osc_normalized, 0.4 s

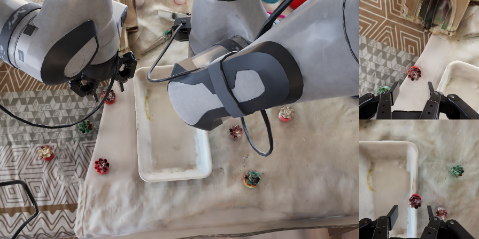R 382 -104 89, 0 0 -100, 3 -100 0, 54. L 438 98 63, 0 0 -100, 35 -94 0, 54. Camera 17 -6 849, 40 -5 -92, -8 -100 2

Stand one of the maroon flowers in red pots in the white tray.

[0.001, -0.001, -0.014, 0.000, 0.000, 0.000, -0.22, 0.000, 0.000, 0.000, 0.000, 0.000, 0.000, -0.21]
